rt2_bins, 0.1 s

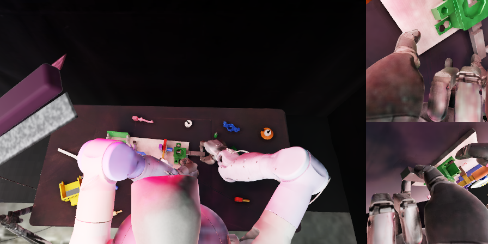R 424 -131 36, 4 35 -93, -99 14 1, 17, tips -49 -76 197, -46 -101 197, -28 -74 101, -8 -76 93, 11 -84 84. L 353 -45 51, 55 14 -82, 22 -98 -2, 67, tips -56 58 198, -56 137 198, -28 79 96, -7 80 91, 12 87 82. Camera 74 -35 1201, 41 -1 -91, -3 -100 0

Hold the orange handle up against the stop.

0 128 129 128 128 128 128 255 128 128 128 128 128 128 128 128 128 128 128 128 128 128 128 128 128 128 128 128 128 78 128 128 128 128 128 128 128 128 128 128 128 128 128 128 128
